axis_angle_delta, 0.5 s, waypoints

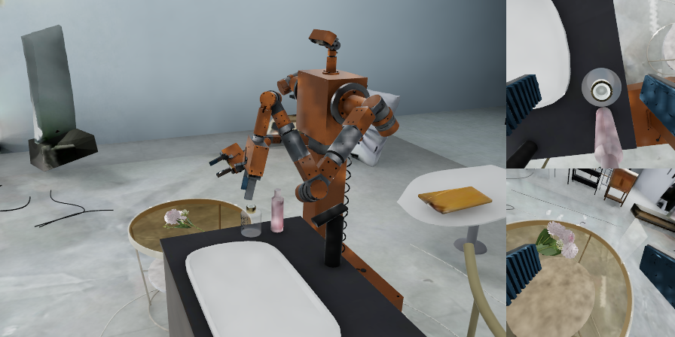R 384 -402 242, 92 -1 -38, 11 -95 29, 88. L 512 425 471, 24 3 -97, -22 -97 -9, 88. Camera 951 1674 1027, -32 -88 -34, -94 35 0

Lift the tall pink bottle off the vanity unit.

right position: -0.1 0.1 0.0; rotation: 0.18 0.58 0.80 0.1
left position: -3.2 0.1 4.0; rotation: 0.02 -0.15 -0.99 16.4
